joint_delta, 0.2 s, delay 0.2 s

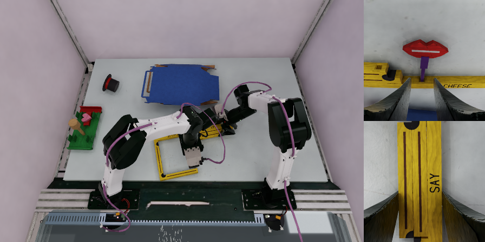R joints 12 114 69 -46 -52 -90, 310 -129 22, -17 77 -62, 98 21 -1, 55. L joints -56 114 84 -60 0 112, 244 7 45, 0 -1 -100, -22 98 -1, 30. Camera -163 11 941, 49 3 -87, 0 -100 -3

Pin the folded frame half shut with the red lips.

R500498500500500500459 L489496473519501500499
